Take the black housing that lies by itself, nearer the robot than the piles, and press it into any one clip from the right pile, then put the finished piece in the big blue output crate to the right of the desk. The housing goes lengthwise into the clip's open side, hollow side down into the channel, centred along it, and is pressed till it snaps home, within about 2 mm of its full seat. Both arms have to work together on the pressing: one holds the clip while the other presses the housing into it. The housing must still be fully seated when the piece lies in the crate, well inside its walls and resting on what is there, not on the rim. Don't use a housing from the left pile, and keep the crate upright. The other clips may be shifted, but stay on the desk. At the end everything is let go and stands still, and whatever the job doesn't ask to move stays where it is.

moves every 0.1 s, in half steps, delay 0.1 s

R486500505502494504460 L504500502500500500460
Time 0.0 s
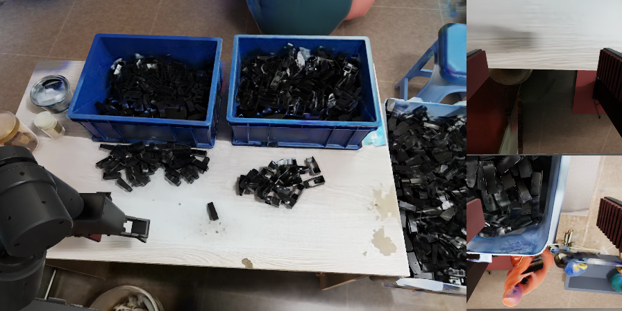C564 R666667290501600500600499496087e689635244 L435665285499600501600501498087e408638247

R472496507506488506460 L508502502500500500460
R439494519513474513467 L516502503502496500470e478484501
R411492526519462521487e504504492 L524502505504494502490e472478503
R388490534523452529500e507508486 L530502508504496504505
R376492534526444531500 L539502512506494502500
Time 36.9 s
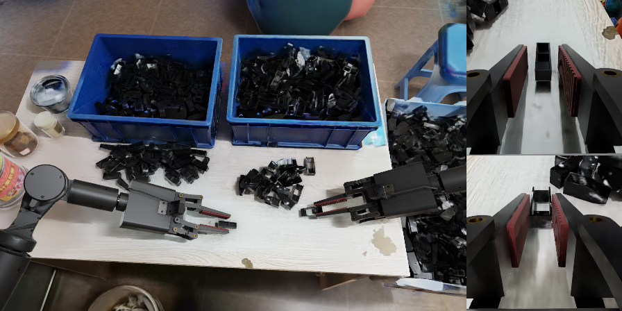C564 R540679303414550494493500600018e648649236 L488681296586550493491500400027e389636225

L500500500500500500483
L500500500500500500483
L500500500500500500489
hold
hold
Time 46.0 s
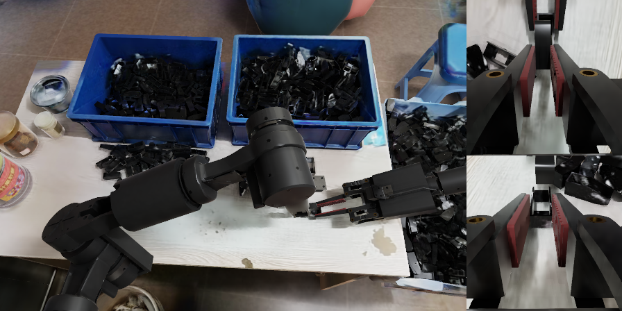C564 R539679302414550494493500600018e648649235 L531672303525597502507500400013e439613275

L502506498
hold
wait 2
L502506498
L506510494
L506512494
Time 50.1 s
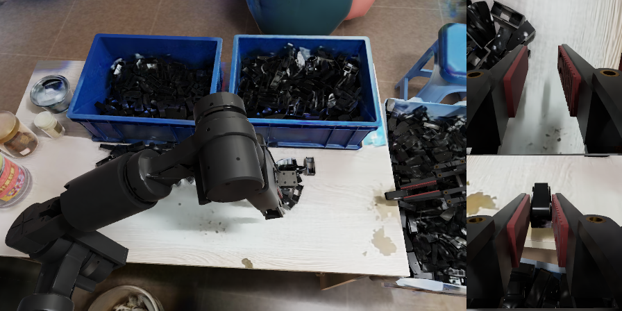C564 R587672310414550495494499600018e673646238 L516661301525597502507500400027e427610275

R631504523
R629504524500502498490
R619516522
R609528521
R583548516
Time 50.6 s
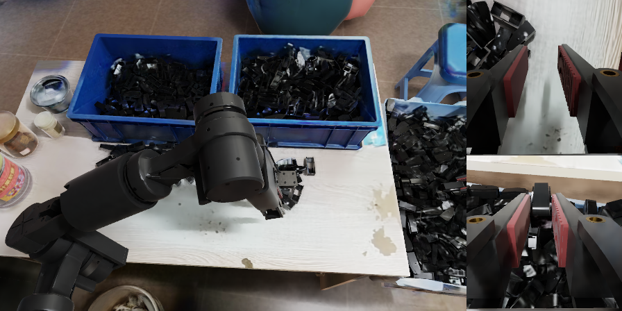C564 R623675316414551495494498600018e687637242 L516661301525597502507500400027e427610275

R563564513
R544564508
R534556504
R518540503
R506528502
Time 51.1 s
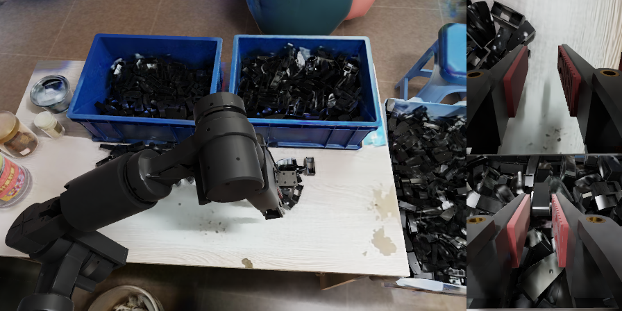C564 R636690317414551495494499600018e689631247 L516661301525597502507500400027e427610275

R500514500
hold
hold
hold
R500500500500500498518
R500500500500500498518
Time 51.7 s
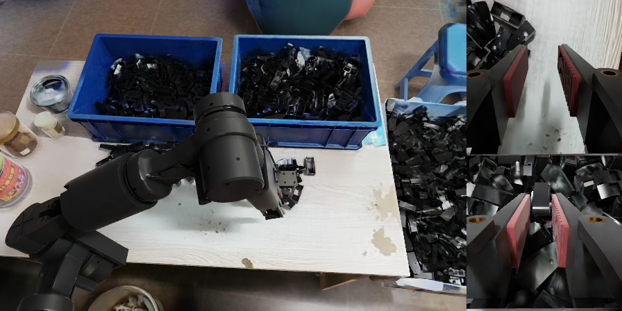C564 R636692318414551495494500600019e689629249 L516661301525597502507500400027e427610275

R500498500500498500516
hold
hold
hold
hold
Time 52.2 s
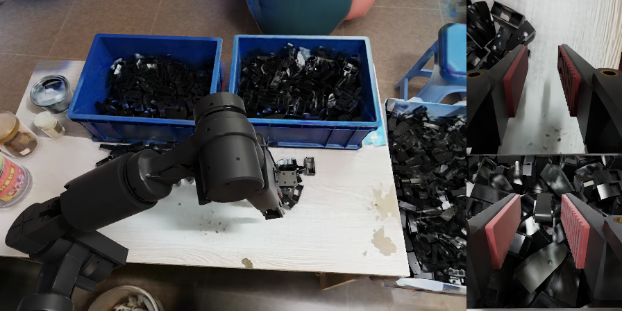C564 R636692318414551495494500600035e689629249 L516661301525597502507500400027e427610275

R504492502
R506484502
R514464501
R520448501
R524444501
R524444501
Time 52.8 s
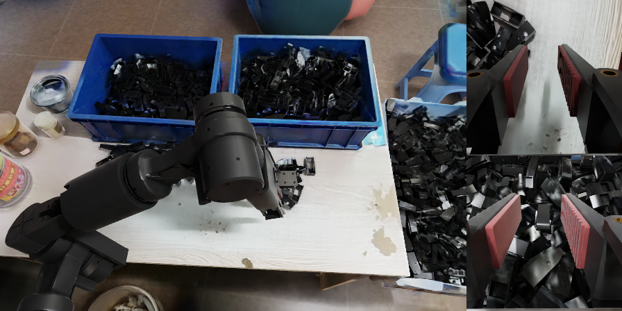C564 R639684318414552494494500600035e691628249 L516661301525597502507500400027e427610275

R518458501
R510474501
R506488502
R502496502
hold
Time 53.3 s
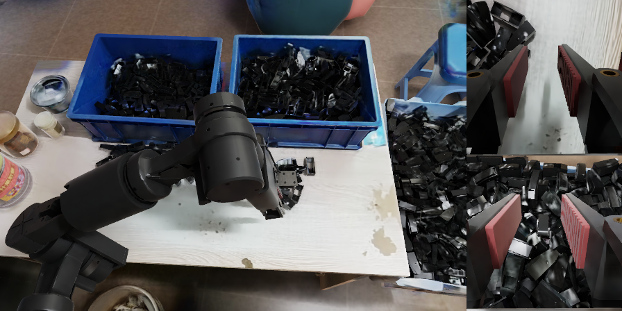C564 R643677318415552495494500600035e694626248 L516661301525597502507500400027e427610275

hold
hold
hold
hold
hold
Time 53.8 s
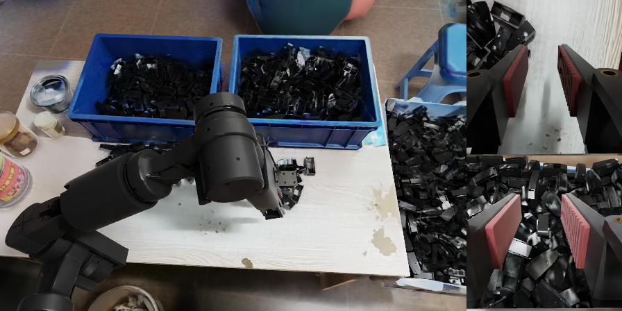C564 R643676318415552495494500600035e694626248 L516661301525597502507500400027e427610275

hold
hold
hold
hold
hold
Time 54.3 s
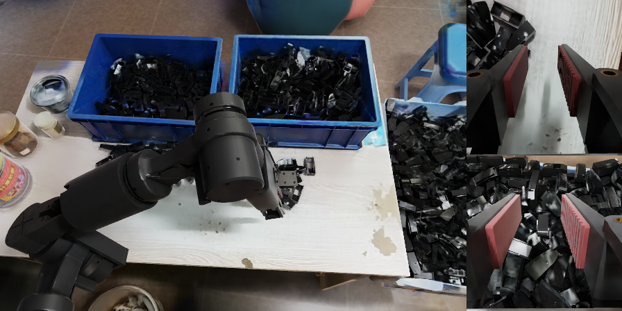C564 R643676318415552495494500600035e694626249 L516661301525597502507500400027e427610275

hold
hold
hold
hold
hold
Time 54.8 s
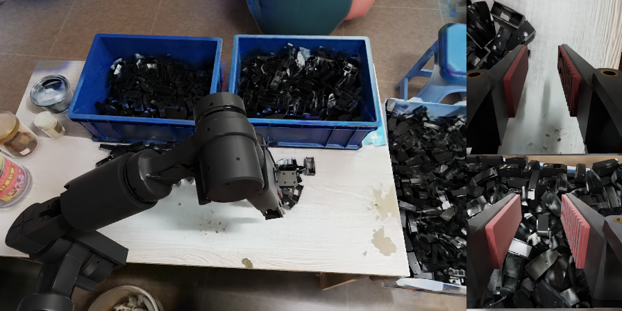C564 R643676318415552495494500600035e694626249 L516661301525597502507500400027e427610275

done
